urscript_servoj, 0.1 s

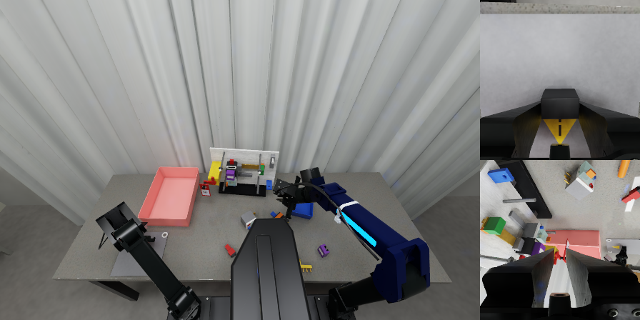R joints 16 84 66 -35 -22 -50, 351 -82 297, 40 55 -73, -90 38 -21, 14. L joints 47 140 89 -43 -6 47, 253 560 24, -15 1 -99, 0 100 1, 40. Camera -105 74 996, 70 1 -72, -1 -100 -1
servoj([0.2714, 1.4693, 1.1501, -0.6068, -0.3853, -0.8696]) # right
rq_move(211) # right
servoj([0.8199, 2.4443, 1.5567, -0.7543, -0.1009, 0.8254]) # left
rq_move(133) # left

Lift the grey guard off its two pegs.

rq_move(209) # right
servoj([0.8193, 2.4521, 1.5440, -0.7647, -0.1051, 0.8251]) # left
rq_move(255) # left
